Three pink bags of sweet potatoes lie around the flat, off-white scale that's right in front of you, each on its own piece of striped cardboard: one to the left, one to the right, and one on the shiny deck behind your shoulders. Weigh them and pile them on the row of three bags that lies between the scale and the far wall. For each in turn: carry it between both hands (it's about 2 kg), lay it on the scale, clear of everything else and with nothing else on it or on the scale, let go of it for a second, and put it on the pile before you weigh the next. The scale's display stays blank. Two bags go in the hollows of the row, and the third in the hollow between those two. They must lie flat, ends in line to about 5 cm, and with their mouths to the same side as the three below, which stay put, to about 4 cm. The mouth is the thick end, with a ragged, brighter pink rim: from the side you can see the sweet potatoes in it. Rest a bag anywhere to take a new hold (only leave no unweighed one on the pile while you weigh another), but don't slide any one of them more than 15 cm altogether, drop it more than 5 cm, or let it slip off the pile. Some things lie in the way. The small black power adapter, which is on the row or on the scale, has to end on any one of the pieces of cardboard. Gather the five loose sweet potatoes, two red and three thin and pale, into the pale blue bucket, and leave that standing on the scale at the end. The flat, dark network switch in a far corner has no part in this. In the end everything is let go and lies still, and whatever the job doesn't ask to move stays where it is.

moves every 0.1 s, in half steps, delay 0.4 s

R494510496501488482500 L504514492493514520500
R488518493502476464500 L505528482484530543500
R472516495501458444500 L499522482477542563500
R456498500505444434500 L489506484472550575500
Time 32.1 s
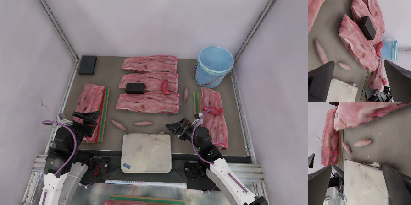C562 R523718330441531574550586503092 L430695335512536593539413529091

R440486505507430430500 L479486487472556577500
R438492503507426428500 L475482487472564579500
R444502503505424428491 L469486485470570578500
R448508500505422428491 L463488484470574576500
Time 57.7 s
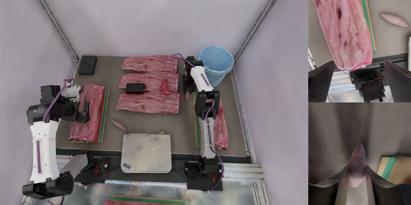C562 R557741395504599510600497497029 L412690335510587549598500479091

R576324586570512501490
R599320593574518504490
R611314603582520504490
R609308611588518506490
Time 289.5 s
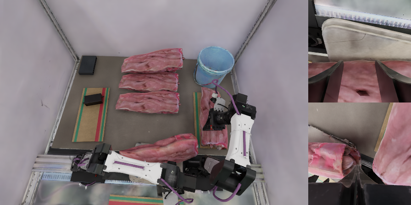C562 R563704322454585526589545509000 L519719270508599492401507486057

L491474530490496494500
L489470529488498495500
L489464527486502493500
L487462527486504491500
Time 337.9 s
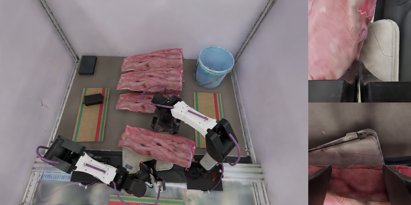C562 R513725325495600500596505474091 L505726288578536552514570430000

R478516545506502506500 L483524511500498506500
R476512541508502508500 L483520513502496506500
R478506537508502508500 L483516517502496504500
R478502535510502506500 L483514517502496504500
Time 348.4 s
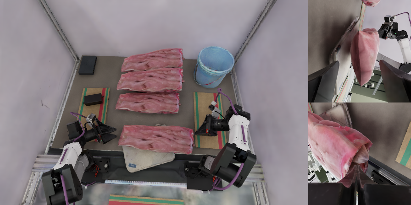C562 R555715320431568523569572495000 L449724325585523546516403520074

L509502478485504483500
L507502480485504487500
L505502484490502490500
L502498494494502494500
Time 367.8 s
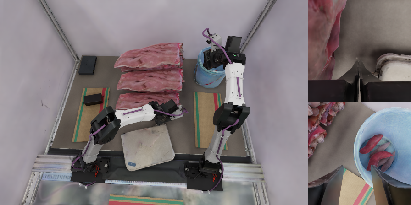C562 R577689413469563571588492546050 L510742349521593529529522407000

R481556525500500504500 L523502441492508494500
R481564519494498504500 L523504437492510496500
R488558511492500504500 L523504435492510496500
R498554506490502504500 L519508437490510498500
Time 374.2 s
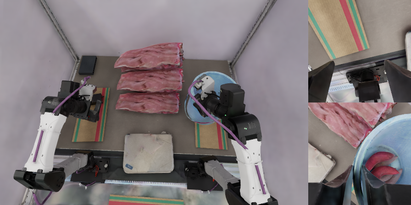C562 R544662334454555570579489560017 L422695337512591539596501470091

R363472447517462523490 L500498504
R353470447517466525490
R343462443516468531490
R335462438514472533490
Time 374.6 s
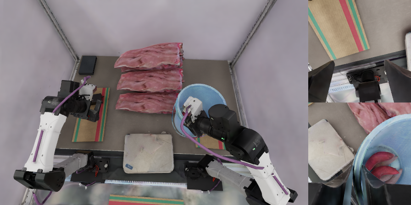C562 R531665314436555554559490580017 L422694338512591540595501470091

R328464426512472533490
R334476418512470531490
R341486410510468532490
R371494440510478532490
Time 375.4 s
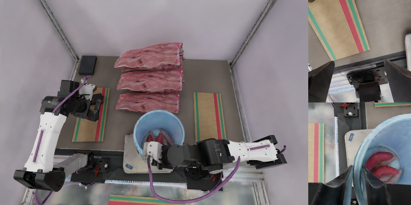C562 R498677280420558512509492599017 L422694338512591541595501470091

R458500502503498524490
R464502502501498518490
R468510500501500512490
R468506502500500510490
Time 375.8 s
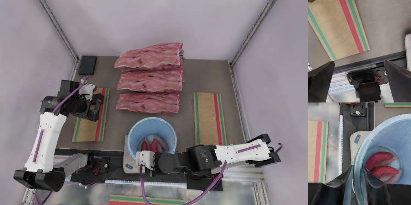C562 R494687277420559509505492600017 L422694338512591541595501470091

R470514499500500504490
R470512501500502504530
R470510501502502504530
R470510503502502504527
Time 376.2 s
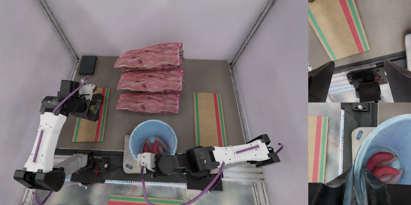C562 R495692276421560507504493600017 L422694338512591541595501470091

R472512505
R474514505
R476516505
R478514503
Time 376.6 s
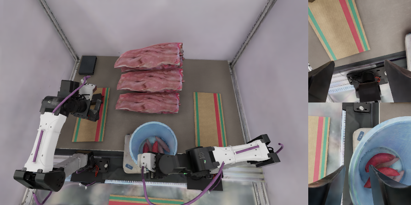C562 R494692276420559506503493600044 L422694338512591541595501470091

R484508503
R492498502
R496494502
hold
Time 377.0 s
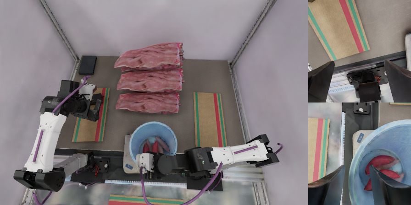C562 R492693276420560507503493600045 L422694338512591541595501470091

hold
hold
hold
hold
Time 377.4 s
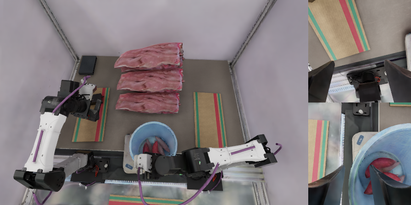C562 R491693276419558507504492600045 L422694338512591541595501470091

R520502503500502492500
R538504504501502484500
R554470503501502486500
R562430501502502490500
R558392497498502502527
R554380491496500506527
R548414490496498502539
R540444492498498498521
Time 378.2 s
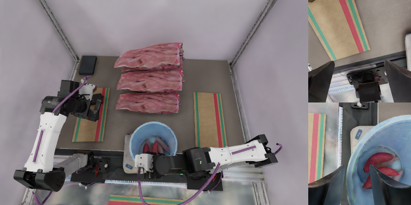C562 R494693277422562509504491599045 L422694338512591541595501470091

R530480493498500494514
R522496493498500492500
R516500493498500494500
R512496495
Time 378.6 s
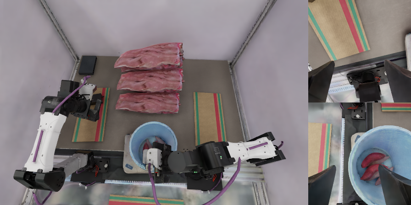C562 R499673277417556508505492600090 L422694338512591541595501470091

R510494494
R508494494
R508494494
R504498496
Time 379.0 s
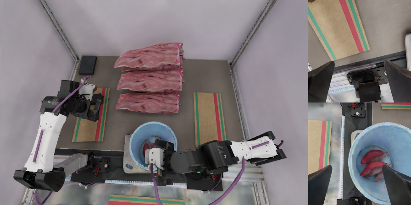C562 R501673277419558509504491600091 L422694338512591541595501470091

hold
hold
hold
hold
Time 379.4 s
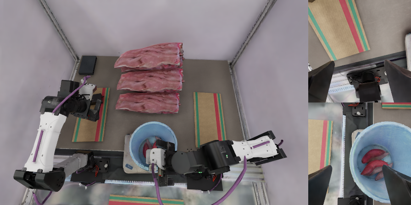C562 R502672276419558508504492600091 L422694338512591541595501470091

hold
hold
hold
hold
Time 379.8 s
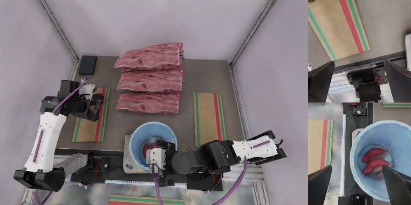C562 R502673276419559508504493600091 L422694338512591541595501470091

hold
hold
hold
hold
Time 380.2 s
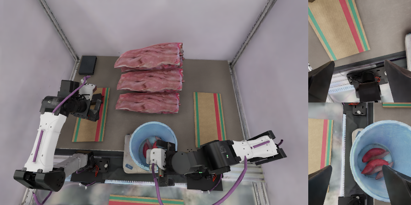C562 R502673276419559508504493600091 L422694338512591541595501470091

hold
hold
hold
hold
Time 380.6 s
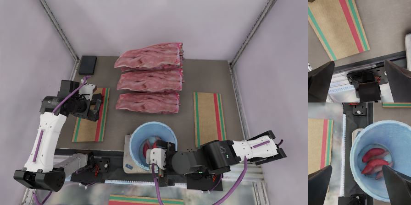C562 R502673276419559508504493600091 L422694338512591541595501470091

done
